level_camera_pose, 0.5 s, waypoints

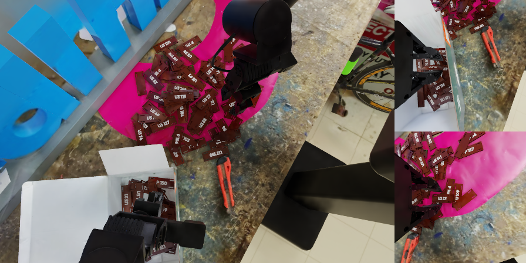R 109 739 246, -11 99 -5, 45 0 -89, 39. L -101 712 -52, 2 99 13, -15 13 -98, 32. Camera 753, 1 98 21, 100 -1 0
R527685311489599495545500411039 L475678237502599513485513402032

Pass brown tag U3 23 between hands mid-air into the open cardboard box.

R527685311489599495545500411038
